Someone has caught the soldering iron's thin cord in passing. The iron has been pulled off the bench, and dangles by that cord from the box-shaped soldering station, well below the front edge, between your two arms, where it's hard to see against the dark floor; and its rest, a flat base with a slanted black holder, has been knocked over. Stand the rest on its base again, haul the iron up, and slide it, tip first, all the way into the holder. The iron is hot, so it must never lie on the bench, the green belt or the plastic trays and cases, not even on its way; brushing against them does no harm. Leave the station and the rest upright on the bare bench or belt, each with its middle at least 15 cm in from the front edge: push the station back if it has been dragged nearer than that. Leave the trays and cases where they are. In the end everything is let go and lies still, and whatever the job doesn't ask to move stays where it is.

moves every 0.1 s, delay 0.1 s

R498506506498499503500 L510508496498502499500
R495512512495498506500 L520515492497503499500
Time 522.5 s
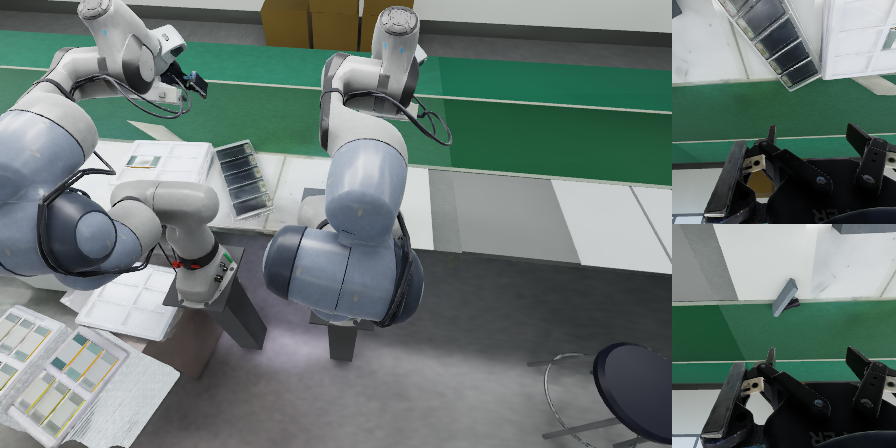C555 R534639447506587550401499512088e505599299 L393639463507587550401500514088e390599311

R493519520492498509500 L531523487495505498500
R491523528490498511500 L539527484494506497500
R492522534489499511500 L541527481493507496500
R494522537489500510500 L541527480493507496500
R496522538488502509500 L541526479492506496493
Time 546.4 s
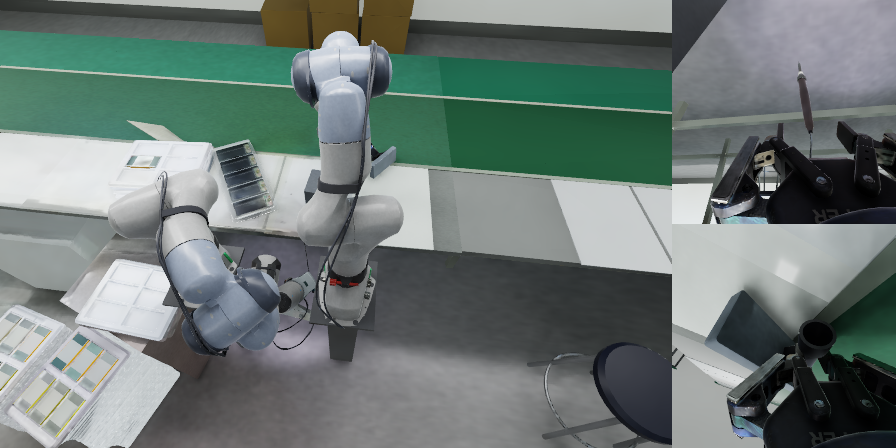C555 R546728495566575493477529593025e504594415 L470812393515581557403502523070e445671310

R499484491502504513490 L504532523
R498485489502503513490 L507528520
R497486489502503513490 L509524517
R497485489503504514490 L509518513
R498483489503504515490 L509514509500502498500
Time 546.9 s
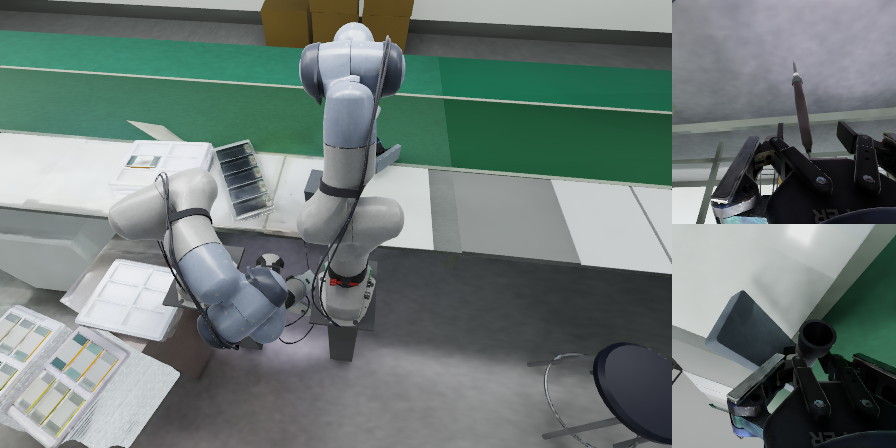C555 R548722494554584492477524594025e510589409 L470822400513581558402500521070e448680316

R500480489505504517490 L508508506500502498500
R502477488506505519490 L506504503
R504474486508505521490 L505501502
R505472485509506522490 L505500502
R505473485511506522490 L505499502
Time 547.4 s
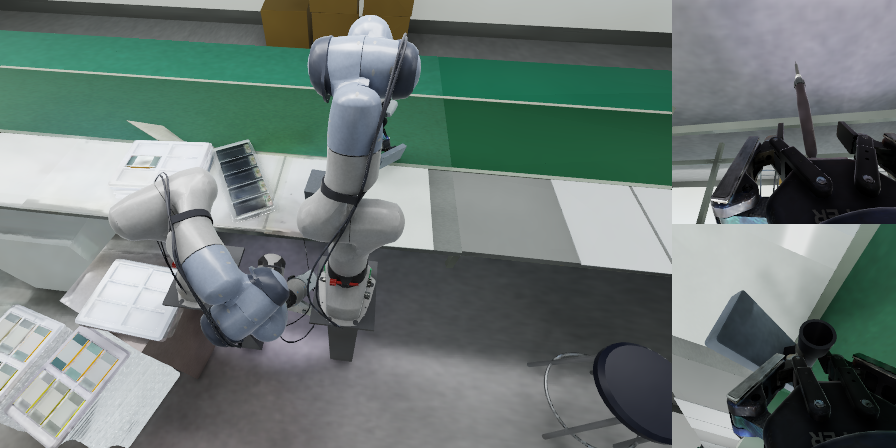C555 R551715491534594494477514596025e515583400 L471825401513581558402501521070e448684318

R505474485512506522490 L505499502
R504479485513506522490 L504499502
R504482486514507521490 L502500502
R504487487514508519490
R505490488515508518490
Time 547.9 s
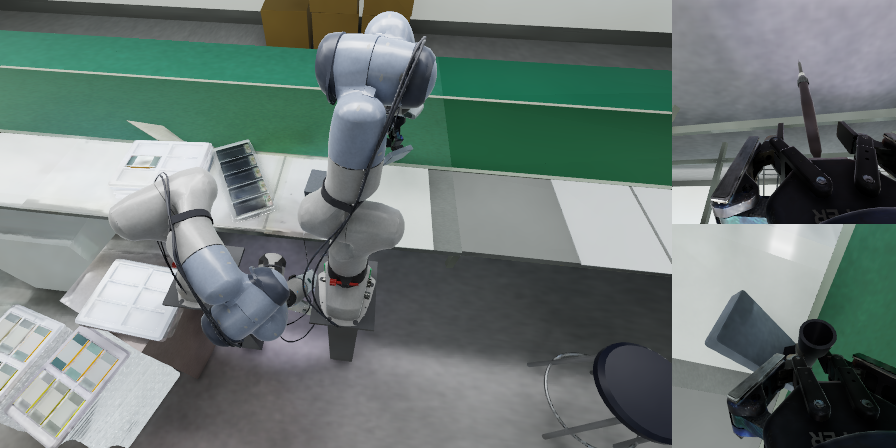C555 R555706485506600506483495598025e519577388 L472825402515580557403501523070e448684318

R505493488515508516490 L500500500500500499460
R506494488515509515490 L500500499500500500460
R507494488514509513490 L500500499500500500460
R507494488514510512490 L500500499500500500460
R508494488515510511490 L500500500500500500462
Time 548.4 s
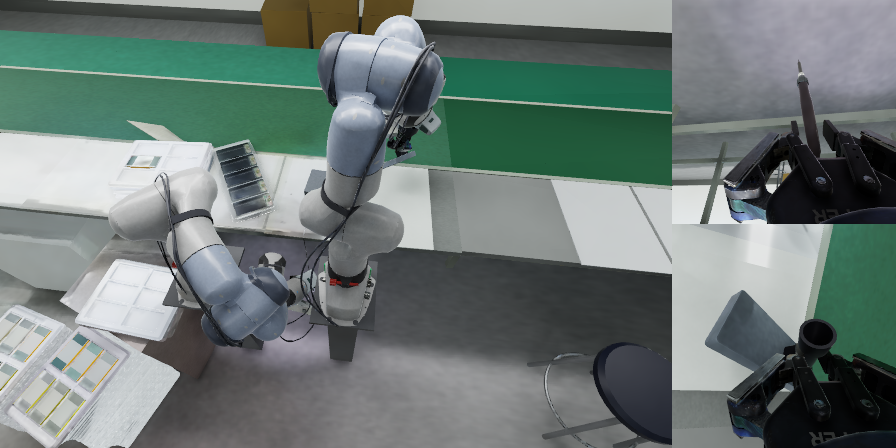C555 R559705480486596523494476597025e520575381 L472825402516580557403502523032e448684318

R508494487515511511490 L500500500500500500474
R509494485516512510490 L500500500500500500484
R509493485516512509490 L500499500500500500484
R508493485516512508490 L500499500500500500484
R507493485516513508490
